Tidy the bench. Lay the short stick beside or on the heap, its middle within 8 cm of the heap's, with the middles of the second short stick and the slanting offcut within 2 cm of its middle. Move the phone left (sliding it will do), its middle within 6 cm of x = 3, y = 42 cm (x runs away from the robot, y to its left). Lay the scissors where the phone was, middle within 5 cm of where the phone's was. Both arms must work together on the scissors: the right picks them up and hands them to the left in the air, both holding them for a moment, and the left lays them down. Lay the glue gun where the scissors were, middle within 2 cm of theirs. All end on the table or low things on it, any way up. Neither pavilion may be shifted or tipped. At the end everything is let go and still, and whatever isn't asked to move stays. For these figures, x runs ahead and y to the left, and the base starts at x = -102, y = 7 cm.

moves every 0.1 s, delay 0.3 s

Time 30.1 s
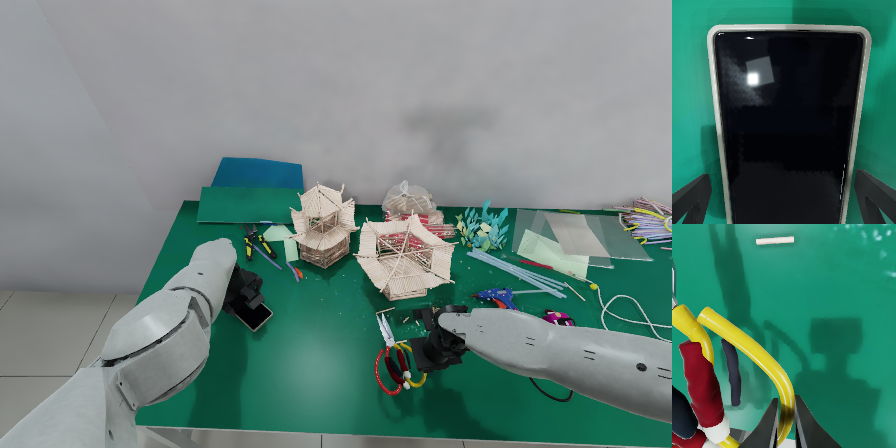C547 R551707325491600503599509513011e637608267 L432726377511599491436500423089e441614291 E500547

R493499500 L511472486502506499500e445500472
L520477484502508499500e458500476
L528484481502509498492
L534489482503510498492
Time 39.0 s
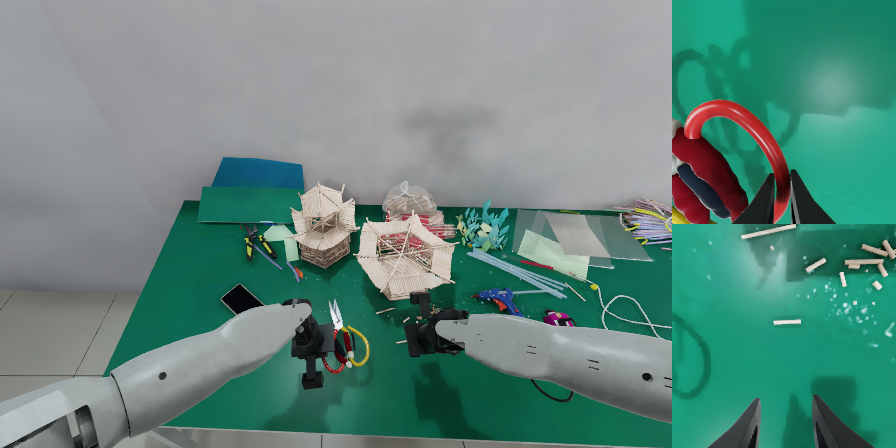C547 R549702337489594531599507514033e638606267 L490713336521597506403522495010e405622262 E500547

R498512505507499500500e495514489 L479499516500494500490
R499517499506499500507 L479499519501491500490
R498518504510499500507 L477501523500488500490
R499517510512499500505 L475502526500486500490
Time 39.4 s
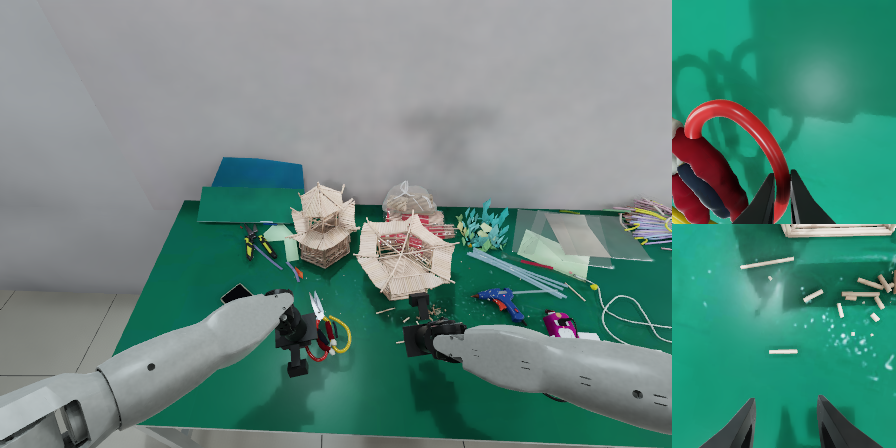C547 R549706342488589545599505516039e637609265 L480714342519598507403520486010e403620262 E500547

R498517509511499500508 L475504526500487500490
R498517508511499500507e489517490 L481504522500489500490
R498515507509499500500e489517489 L487502519500490499490
R498517499506500500500 L490501516501492499490
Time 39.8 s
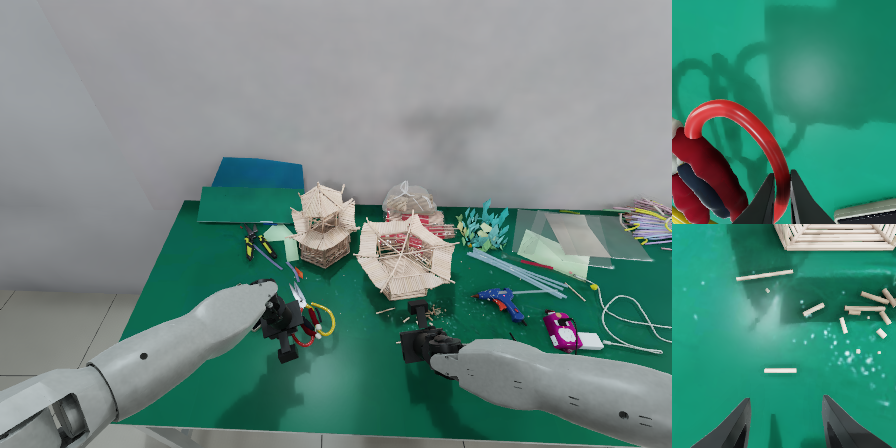C547 R549712345487581557598503518047e634614262 L469715351518598511406520471010e402619263 E500547

R499512497503500500500 L494500511501495500490
R498509500 L498504506
R498511499501499500500 L500507503
R499510501 L503508503500499499490
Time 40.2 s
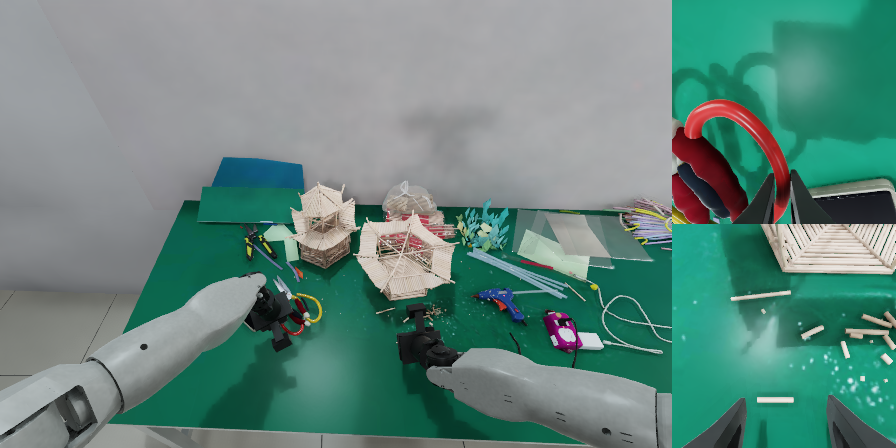C547 R548717349487574566598501518051e631619260 L462717358516598513411520459010e404620264 E500547

R498508499502500500500 L502507502
R498508499e494507494 L500507502
R498508499e494507494 L499507501
R499511496500499500500 L499508500500499500490
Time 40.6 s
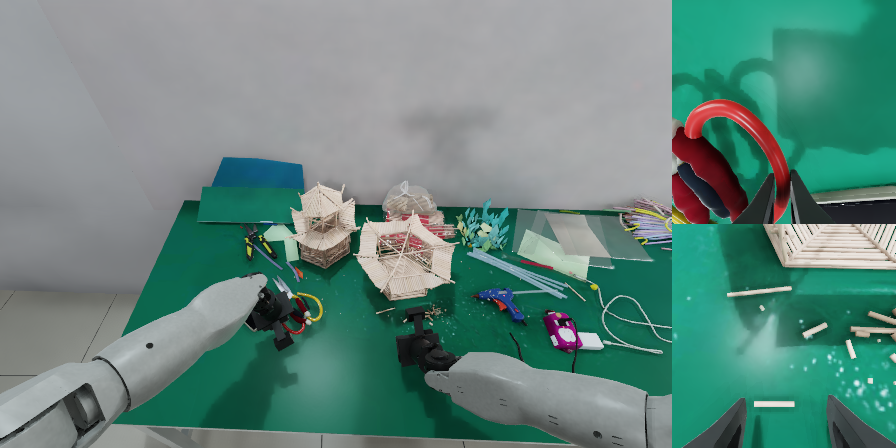C547 R548720350487572568598501519051e629621260 L463719359517598514412521457010e406621265 E500547

R499508497 L501505500
R500504498 L502502499
R499501498
R498501497
